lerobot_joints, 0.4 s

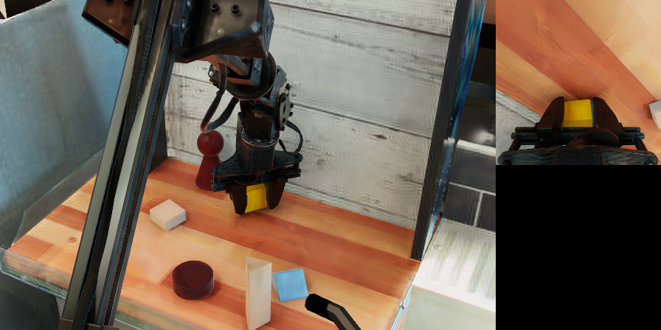R joints 15 49 -12 11 43 -39, 426 132 17, 13 14 -98, -73 68 0, 30. Camera -142 -185 513, 71 41 -57, 50 -87 0
{"j1.pos": 15.1, "j2.pos": 48.6, "j3.pos": -12.2, "j4.pos": 10.8, "j5.pos": 43.0, "j6.pos": -39.0, "grip.pos": 53}

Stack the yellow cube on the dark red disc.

{"j1.pos": 15.7, "j2.pos": 38.9, "j3.pos": -3.1, "j4.pos": 11.6, "j5.pos": 44.0, "j6.pos": -40.5, "grip.pos": 0}
